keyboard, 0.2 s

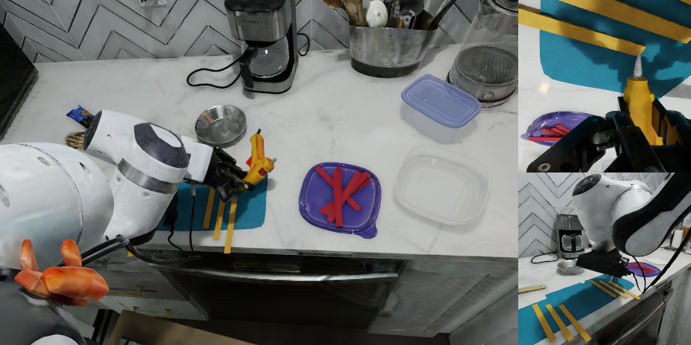R -108 657 441, 59 79 18, -29 -1 96, 25. Camera 702, -10 81 57, 99 12 0

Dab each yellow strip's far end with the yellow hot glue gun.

> a16 r30 w24 e2 j2 x25
